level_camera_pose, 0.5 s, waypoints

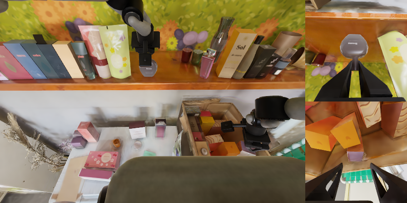R 412 466 212, 32 94 -12, 35 0 94, 73. L -24 219 490, 1 87 49, -100 1 0, 17. Base. Camera 671, 0 72 69, 100 0 0
R603616303532594488535500594073 L494555373501587549400501500017 B500500500

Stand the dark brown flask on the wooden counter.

R603617303532594488535500594073 L495555373501587550400501501002
